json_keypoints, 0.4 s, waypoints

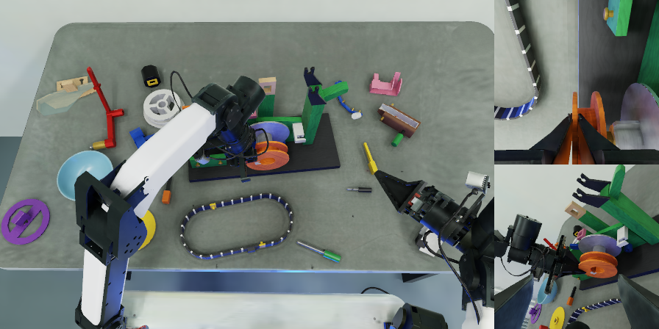R 248 -224 268, 72 66 -22, 24 -53 -81, 69. L 358 14 115, 3 -25 -97, 99 11 0, 4. Camera -2 7 851, 43 2 -90, 2 -100 -1
{"right": {"points": [161.4, -303.0, 294.3, 237.4, -200.4, 304.0, 258.4, -247.9, 231.5]}, "left": {"points": [354.7, 44.3, 231.3, 370.4, 15.7, 115.2, 346.3, 12.9, 115.1]}}

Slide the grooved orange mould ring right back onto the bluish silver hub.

{"right": {"points": [163.1, -305.0, 293.6, 243.0, -205.2, 301.6, 262.5, -255.4, 229.9]}, "left": {"points": [357.7, 46.1, 230.9, 370.0, 16.3, 114.9, 350.1, 14.1, 115.0]}}
